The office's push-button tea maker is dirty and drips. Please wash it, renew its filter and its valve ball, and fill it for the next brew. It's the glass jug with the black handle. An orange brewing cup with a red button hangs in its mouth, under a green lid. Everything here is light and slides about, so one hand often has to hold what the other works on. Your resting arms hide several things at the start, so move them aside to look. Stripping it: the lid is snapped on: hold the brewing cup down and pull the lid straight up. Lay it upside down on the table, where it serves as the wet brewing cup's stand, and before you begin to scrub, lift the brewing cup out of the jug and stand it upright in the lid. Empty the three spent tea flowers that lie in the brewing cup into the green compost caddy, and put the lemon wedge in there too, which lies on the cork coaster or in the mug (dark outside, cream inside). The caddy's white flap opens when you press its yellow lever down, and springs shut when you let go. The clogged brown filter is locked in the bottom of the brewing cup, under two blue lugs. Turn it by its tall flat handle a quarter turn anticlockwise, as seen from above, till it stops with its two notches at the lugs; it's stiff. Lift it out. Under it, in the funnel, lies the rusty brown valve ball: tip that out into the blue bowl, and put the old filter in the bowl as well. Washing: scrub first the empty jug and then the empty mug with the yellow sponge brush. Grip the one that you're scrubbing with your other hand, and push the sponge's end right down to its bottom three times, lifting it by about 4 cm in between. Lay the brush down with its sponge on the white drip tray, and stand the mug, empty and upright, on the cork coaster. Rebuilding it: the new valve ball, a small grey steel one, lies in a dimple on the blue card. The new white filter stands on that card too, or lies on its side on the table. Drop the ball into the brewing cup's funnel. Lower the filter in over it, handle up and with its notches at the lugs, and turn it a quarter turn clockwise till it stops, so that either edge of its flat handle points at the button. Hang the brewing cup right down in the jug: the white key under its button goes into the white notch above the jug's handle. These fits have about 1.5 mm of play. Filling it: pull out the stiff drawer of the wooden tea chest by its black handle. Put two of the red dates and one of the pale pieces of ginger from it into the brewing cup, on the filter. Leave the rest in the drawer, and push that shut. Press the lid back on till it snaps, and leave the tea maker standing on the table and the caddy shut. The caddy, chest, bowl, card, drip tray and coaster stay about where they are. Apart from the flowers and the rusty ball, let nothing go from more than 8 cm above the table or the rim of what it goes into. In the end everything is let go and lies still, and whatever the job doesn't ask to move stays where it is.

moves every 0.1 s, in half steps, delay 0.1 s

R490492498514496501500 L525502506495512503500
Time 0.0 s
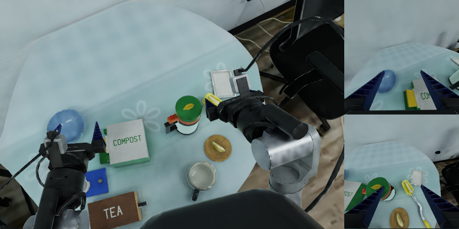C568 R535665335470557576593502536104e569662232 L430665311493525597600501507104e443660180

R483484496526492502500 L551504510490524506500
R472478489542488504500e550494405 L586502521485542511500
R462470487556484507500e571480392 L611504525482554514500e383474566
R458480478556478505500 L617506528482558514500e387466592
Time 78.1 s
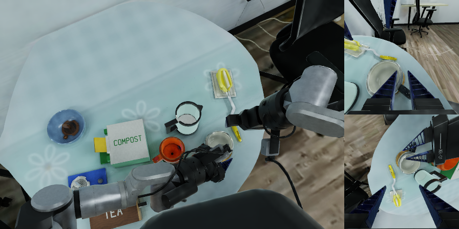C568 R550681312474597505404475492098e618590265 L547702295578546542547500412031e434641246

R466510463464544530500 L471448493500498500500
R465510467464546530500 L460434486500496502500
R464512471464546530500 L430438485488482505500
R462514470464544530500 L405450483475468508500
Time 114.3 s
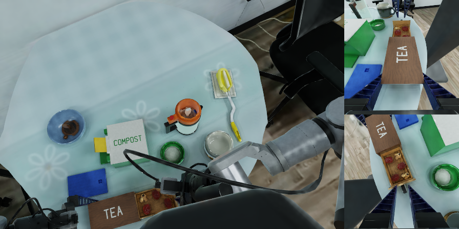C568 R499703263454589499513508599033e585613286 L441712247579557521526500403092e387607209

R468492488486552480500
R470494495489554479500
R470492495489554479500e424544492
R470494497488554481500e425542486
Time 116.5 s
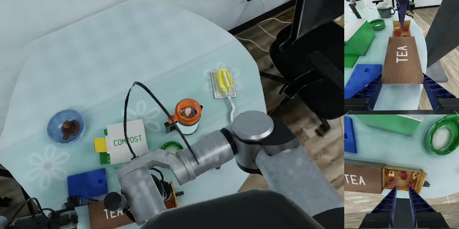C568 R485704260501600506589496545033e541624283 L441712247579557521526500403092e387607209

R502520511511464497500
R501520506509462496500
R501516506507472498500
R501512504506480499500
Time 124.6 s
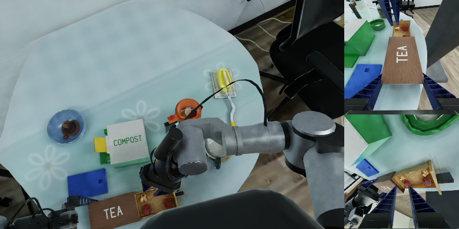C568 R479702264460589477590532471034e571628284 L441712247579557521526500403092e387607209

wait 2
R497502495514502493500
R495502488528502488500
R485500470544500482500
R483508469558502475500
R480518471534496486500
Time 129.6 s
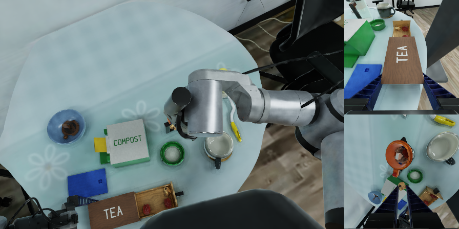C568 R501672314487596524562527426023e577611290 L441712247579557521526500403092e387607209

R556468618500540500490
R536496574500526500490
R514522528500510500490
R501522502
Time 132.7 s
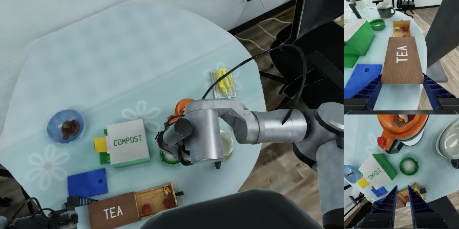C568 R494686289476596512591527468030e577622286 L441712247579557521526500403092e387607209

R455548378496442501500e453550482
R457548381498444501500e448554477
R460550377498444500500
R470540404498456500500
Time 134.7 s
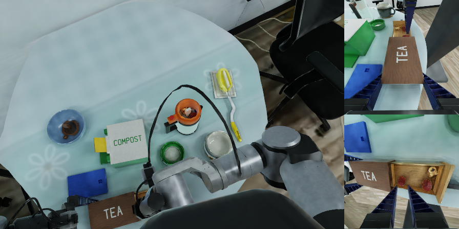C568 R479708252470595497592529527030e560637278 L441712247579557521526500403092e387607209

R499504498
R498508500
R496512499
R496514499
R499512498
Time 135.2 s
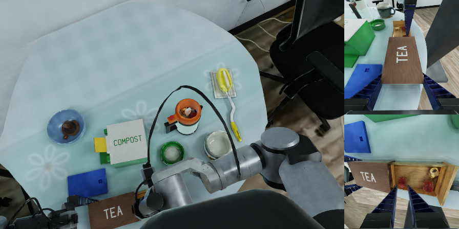C568 R478709252470595497592530526030e560638278 L441712247579557521526500403092e387607209

R498510500
R496512499
R498512500
R499512498
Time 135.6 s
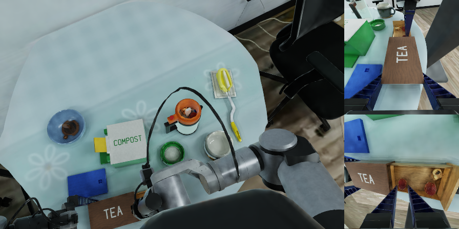C568 R477711252470595497592530526030e559639277 L441712247579557521526500403092e387607209

R498512500
R498512500
R502508500
R500500500
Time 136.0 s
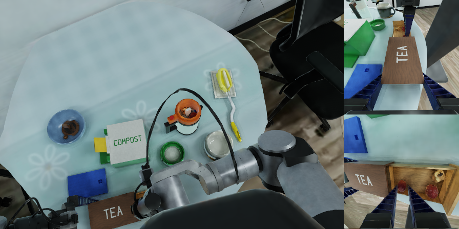C568 R477713252470595497592530526030e559639277 L441712247579557521526500403092e387607209

R500500500
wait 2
R502500500500500500479
R502500500500500500479
R500500500500500500486
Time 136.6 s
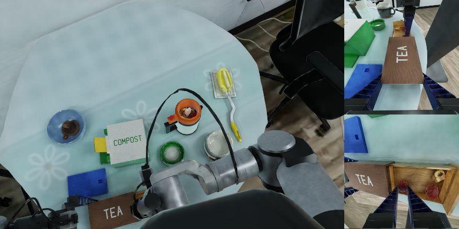C568 R477713252470595497592530526024e559639277 L441712247579557521526500403092e387607209

R500500500500500500486
R500500500500500500486
R506484501
R512466501
R522440520502510500490
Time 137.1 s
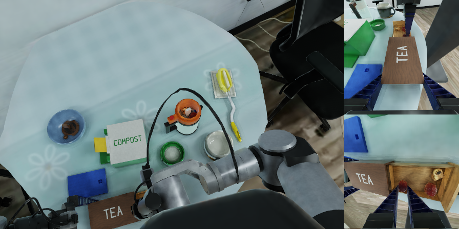C568 R478711251470595497592530526024e560638277 L441712247579557521526500403092e387607209

R532422537502522500490
R538428571501544502490
R542440597501562502490e558494500
R546446606500568500490e552496496
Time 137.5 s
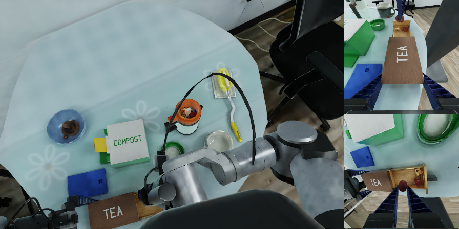C568 R485698262470595505596530502024e567634281 L441712247579557521526500403092e387607209

R545444602500570500490
R547444604502570500490
R547446602502568500490
R547446604500568500490
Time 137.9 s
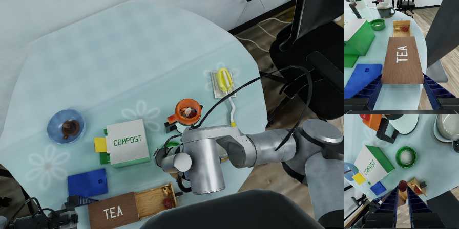C568 R495686284477595519583529453024e575631281 L441712247579557521526500403092e387607209

R546446606500568500490
R548444608502570500490e510448527
R548444608502570500490e507438531
R547444610502568499490
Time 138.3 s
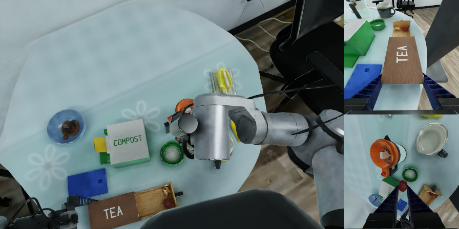C568 R505676305489596527549529418024e578624285 L441712247579557521526500403092e387607209

R548446606500570498490
R531478567502544500490
R512514528502516500490e509476506
R505520505e509480504
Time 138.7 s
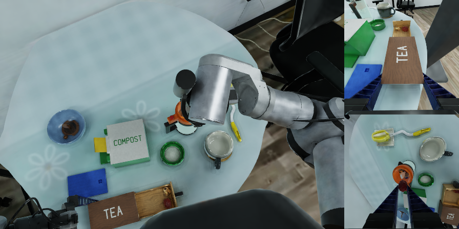C568 R512669322501595530514530406024e576617288 L441712247579557521526500403092e387607209

R505504505
hold
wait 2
R500504500500502500490
R499510498500504500490
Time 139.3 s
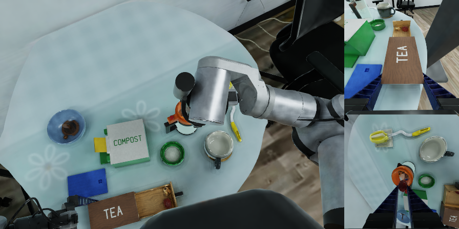C568 R513671323502595530513529405024e577615289 L441712247579557521526500403092e387607209

R497522495500506500490
R498530493498508500490e503484505
R499526494e506474508
R505516503
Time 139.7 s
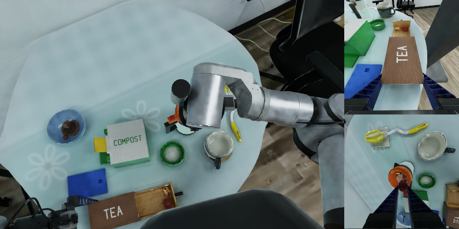C568 R512675322502596529509529405024e577615289 L441712247579557521526500403092e387607209

R502510500
R502504500
hold
hold
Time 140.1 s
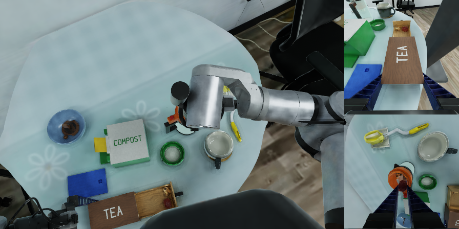C568 R512676322503595530509529405024e577613289 L441712247579557521526500403092e387607209

R500502498500500500514
R500502498500500500508
hold
hold
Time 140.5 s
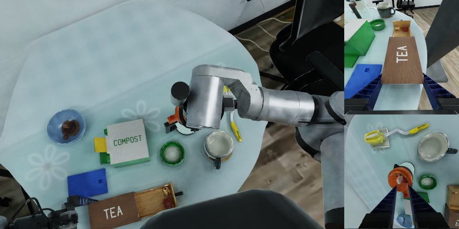C568 R512676322503595530509529405033e577613289 L441712247579557521526500403092e387607209

hold
hold
hold
R500482500
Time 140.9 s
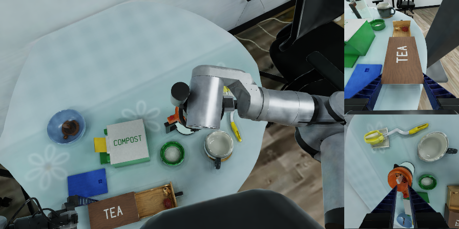C568 R512676322503595530509529405032e578613289 L441712247579557521526500403092e387607209

R500466500
R497480468497496505504
R494506433489492510500e530490495
R494540404483490510500e536508486
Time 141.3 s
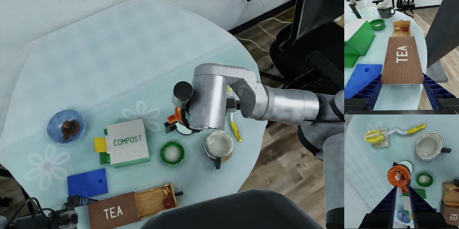C568 R511673317500596527509527404034e579613289 L441712247579557521526500403092e387607209

R495556400483488512500
R495568392480488514500
R495566394481490512500
R493564391481488512500
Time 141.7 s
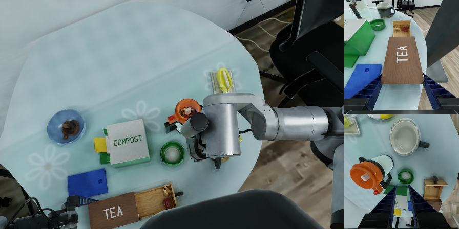C568 R510685296489598514515515402035e587618284 L441712247579557521526500403092e387607209

R495564392483488512500
R498566390481488512500
R496566390480488514500e528562443
R493568418486492509500e516560444
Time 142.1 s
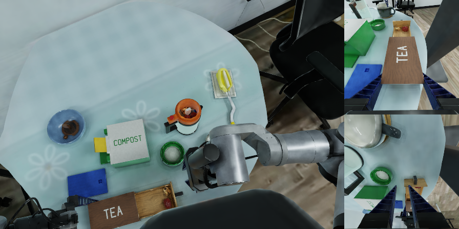C568 R508698274479598500523505403035e592628277 L441712247579557521526500403092e387607209

R488570439488496505500
R488556472
R495542488
R470520495
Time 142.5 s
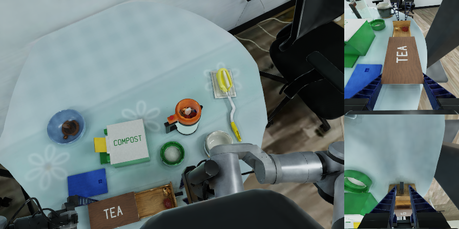C568 R506711264475597493526499403035e592637269 L441712247579557521526500403092e387607209

R450508486
R430500483
R422500483e421538495
R416498482e416536490
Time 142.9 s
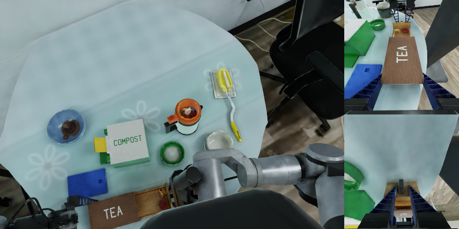C568 R494713260476597493526499403035e582642269 L441712247579557521526500403092e387607209

R416496482
R424498484
R431498486
R449498490
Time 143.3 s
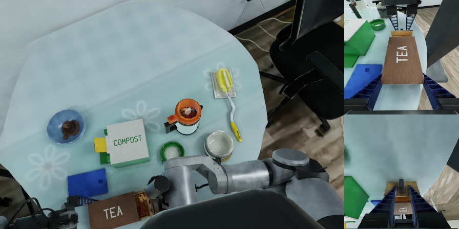C568 R478712256475597492526499403035e565648268 L441712247579557521526500403092e387607209

R463498493
R470500495
R472500497
R484498500
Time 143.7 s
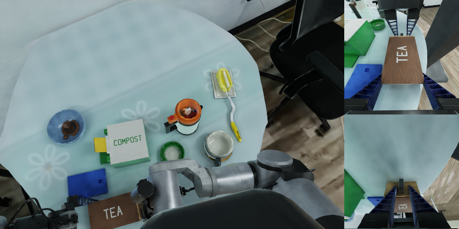C568 R471713254476597493526499403035e558648267 L441712247579557521526500403092e387607209

R490496500
R496478501
R500460502
R523442524502514499540
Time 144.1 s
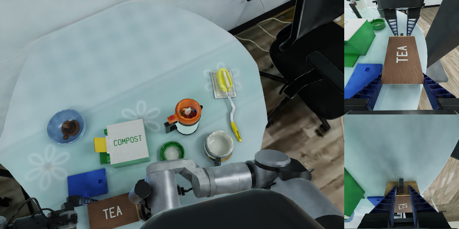C568 R471711254476597493525499403035e557648268 L441712247579557521526500403092e387607209

R549436545506528493540
R571450571507544487540
R584464588508558483535e539476526
R589480600508564492522e561478521
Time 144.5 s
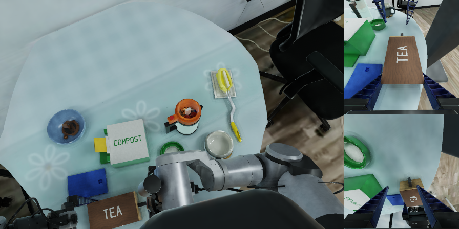C568 R482700265482598501498501400088e563645270 L441712247579557521526500403092e387607209

R582486604512562501508
R570508601510560519500
R553522597510554535500
R539528569508538535500
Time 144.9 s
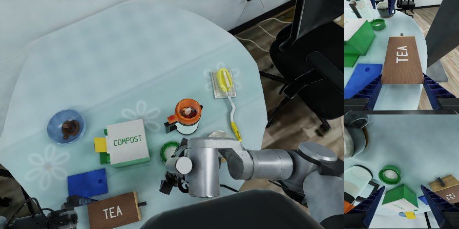C568 R497699287478596517454505411102e579643269 L441712247579557521526500403092e387607209

R522524544507524531500
R510514519503512515500
R507506504
hold
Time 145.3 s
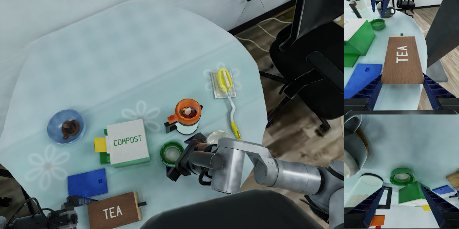C568 R501703295466591525441500419102e593644260 L441712247579557521526500403092e387607209

hold
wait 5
R494516507 L502500500500502500514
R487530511 L502500500500502500512
R482544514 L500500500500500500509
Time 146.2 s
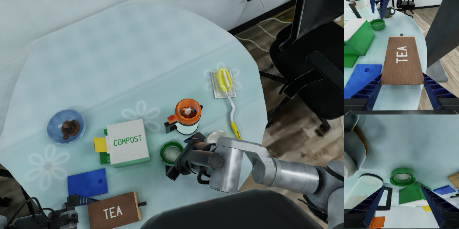C568 R500705296466591525440500420102e591645260 L442712247579557521526499403098e387607209

R480550514
R487542511 L483490496
R490532508 L467478492
R495516505500500500469e492510490 L444458493504500501500
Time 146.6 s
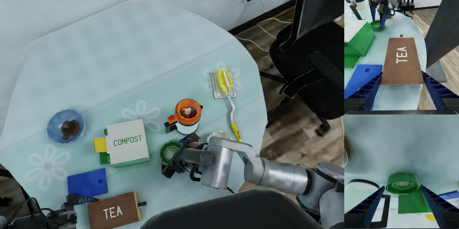C568 R497714299466591525440500420102e588647259 L440710246580556521526499403103e386606208

R498504500500498500469e496508491 L433444496508500500500
R502502499500500500482 L469430544526502494500
R502502499500500500487 L514418588544504488500
R502486499500500500487 L537414602551504486500
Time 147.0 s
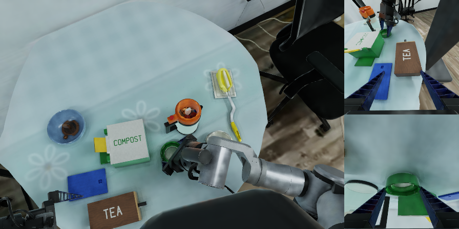C568 R496714300466591525441500419086e586648258 L433698252582550527525512404103e385600206

R502468499500500500487 L540418598549504483500
R496436501501500504490 L542418599549504483500
R491414504502500511490 L538420600551504486500
R471396508504498534490 L538420600549504485500
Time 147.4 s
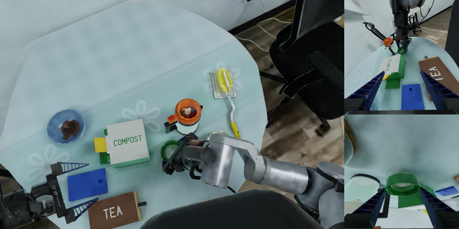C568 R496706299464590524440498420086e588647259 L443680273588527539525543414103e386604208

R454388510507498555490e551502453 L539418602549502485500e514550528
R450392511507498563490e545510435 L539416604551502484500e520558536
R450394513505500565490 L535418601551504484500
R445398522505500565490 L525436582542502489500
